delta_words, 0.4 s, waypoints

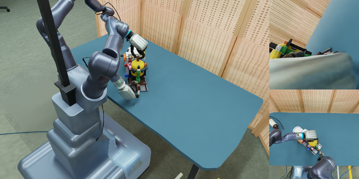R 30 915 980, 71 13 69, 26 87 -43, 45, tips -12 87 126, -27 124 149, -30 77 98, -43 78 81, -58 81 72. L 31 784 1109, -9 97 -24, 91 -2 -42, 18, tips -3 93 113, 16 110 146, 17 78 90, 32 83 76, 51 85 69. Camera 994, 1 69 72, 100 -1 0

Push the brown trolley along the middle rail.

R right 0 tipaway 0 open 5t500501499i500500500r500500500 L down 10 away 3 tipaway 0 close 18t500500501i500500500
